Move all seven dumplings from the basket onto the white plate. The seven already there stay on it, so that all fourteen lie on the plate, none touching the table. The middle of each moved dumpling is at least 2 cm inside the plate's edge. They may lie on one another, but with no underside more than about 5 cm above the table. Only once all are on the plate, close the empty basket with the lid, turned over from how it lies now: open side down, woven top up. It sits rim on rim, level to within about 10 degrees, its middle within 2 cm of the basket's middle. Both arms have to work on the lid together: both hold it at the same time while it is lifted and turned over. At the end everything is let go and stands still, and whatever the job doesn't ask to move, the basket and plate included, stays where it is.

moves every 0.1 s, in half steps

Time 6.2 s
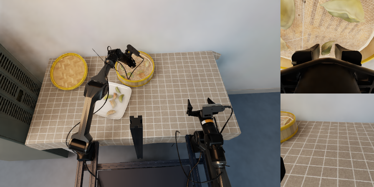C561 R573690345496525597600497505100 L484722435540583539431499573030

L498500498500500500492
L498500500500502500492
L498500500500500500492
L498498500500500500492
L500498500500500500492
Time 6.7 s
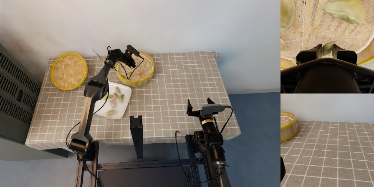C561 R573690345496525597600497505100 L484723435540583539431499573021

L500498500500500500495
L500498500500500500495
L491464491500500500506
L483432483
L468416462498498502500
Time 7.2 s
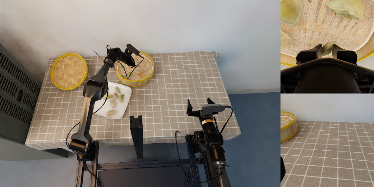C561 R573690345496525597600497505100 L483717433541583538432500573021

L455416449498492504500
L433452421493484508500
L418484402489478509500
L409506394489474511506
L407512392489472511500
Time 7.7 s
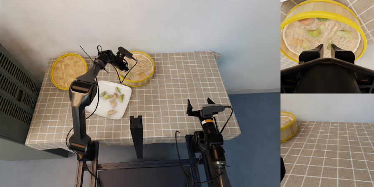C561 R573690345496525597600497505100 L470709413533588534425502566014

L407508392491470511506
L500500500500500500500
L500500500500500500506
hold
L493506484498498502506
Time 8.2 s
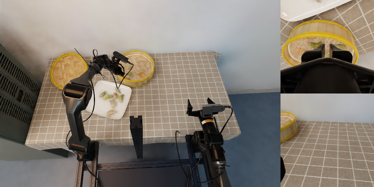C561 R573690345496525597600497505100 L464710405529590533421503561008

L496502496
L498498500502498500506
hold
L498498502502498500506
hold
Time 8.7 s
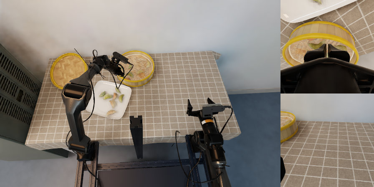C561 R573690345496525597600497505100 L464710405529590533421503561002

L500500502500498500506
hold
L500500500500500500506
hold
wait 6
L529494540500486502522
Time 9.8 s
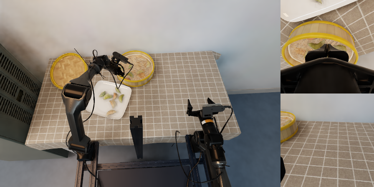C561 R573690345496525597600497505100 L465709406528590534420503560005

L559488578500470504522
L579486603498458506535
L582492600494456506524
L552502562492466505511
L521508521492480503500
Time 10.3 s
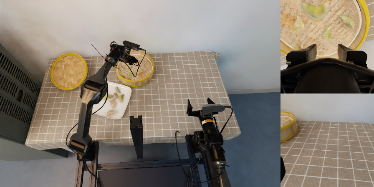C561 R573690345496525597600497505100 L479706425517590541408499540045

L500510500492492503500
L496508498494496502500
L496508498
L496508498
L496508498
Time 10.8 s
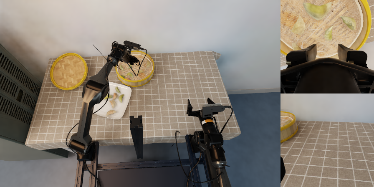C561 R573690345496525597600497505100 L480707425515591539408499538045

L496506498
L498502500
hold
hold
hold
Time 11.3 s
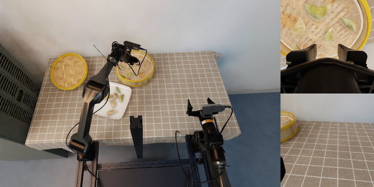C561 R573690345496525597600497505100 L479707424515591538407499538045

hold
L498524506
L497548512
L499560514
L501566516
L501560516
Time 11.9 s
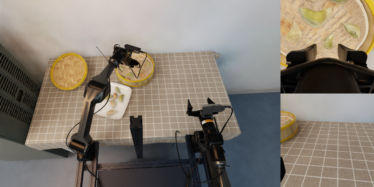C561 R573690345496525597600497505100 L480717426514592537407499538045

L503554516
L501536512
L501518508
L500506506
L500502504
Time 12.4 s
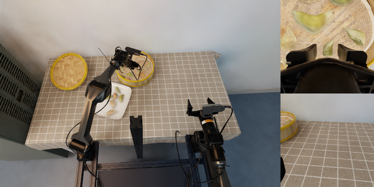C561 R573690345496525597600497505100 L480722427514592537407499538045

L500500504
L500500504
hold
hold
L498500502502500500495
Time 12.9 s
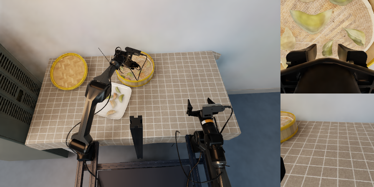C561 R573690345496525597600497505100 L480723427514591538407499538044

L500498502500500500495
L500496500500500500492
L500496500500500500492
L500498500500500502492
L500498500500500502492
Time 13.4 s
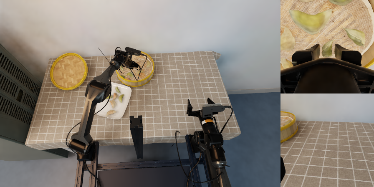C561 R573690345496525597600497505100 L480723428515591538407499538030

L500498500500500500492
L502500498500500500492
L502502498500500500492
L500502498498500500492
L500502498498500500492
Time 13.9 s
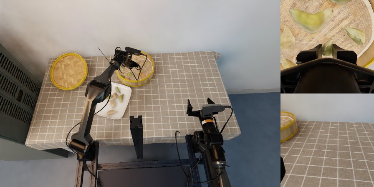C561 R573690345496525597600497505100 L480722428514591538407499538020

L500500498500500500495
L502500500500500500495
L502500500500500500506
hold
hold
